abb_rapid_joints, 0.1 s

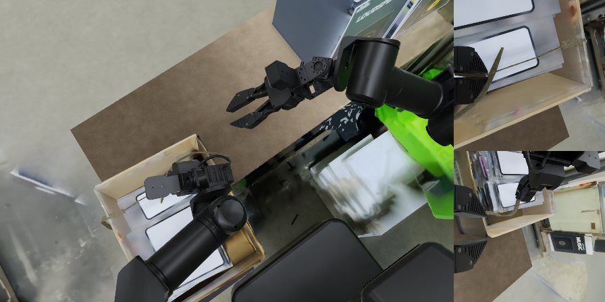R joints -60 -40 43 -106 -47 63 37, 544 -17 392, 26 72 -65, 94 -34 0, 33. L joints 79 144 63 -116 166 -62 76, 517 205 271, 28 28 -92, 90 -41 15, 5. Camera 287 183 1262, 21 -15 -97, -57 -82 0
T_ROB_R: MoveAbsJ [-59.7,-40.0,42.5,-106.2,-46.8,63.2,36.7], vmax, fine, tool0;
T_ROB_R: g_MoveTo 32.5;
T_ROB_L: MoveAbsJ [78.8,143.7,62.6,-115.6,165.9,-61.9,76.0], vmax, fine, tool0;
T_ROB_L: g_MoveTo 4.5;

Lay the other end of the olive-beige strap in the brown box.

T_ROB_R: MoveAbsJ [-59.7,-40.0,42.5,-106.2,-46.7,63.1,36.8], vmax, fine, tool0;
T_ROB_R: g_MoveTo 34.0;
T_ROB_L: g_MoveTo 17.2;
